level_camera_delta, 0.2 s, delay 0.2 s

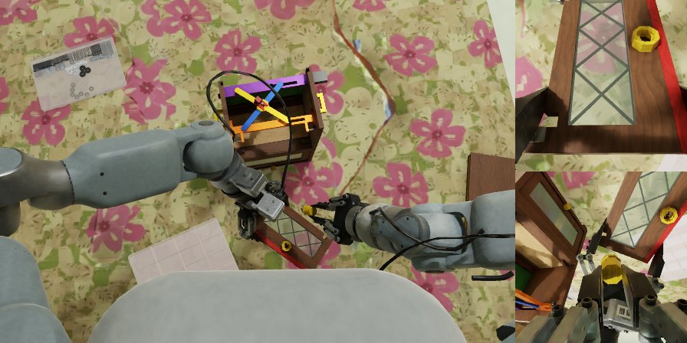R 111 950 168, -50 82 28, -21 20 -96, 17. L 41 1070 162, 45 83 -33, -56 -3 -83, 97. Camera 1200, 0 97 26, 100 0 0

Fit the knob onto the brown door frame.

R500500500500500500483 L516420568516495526459
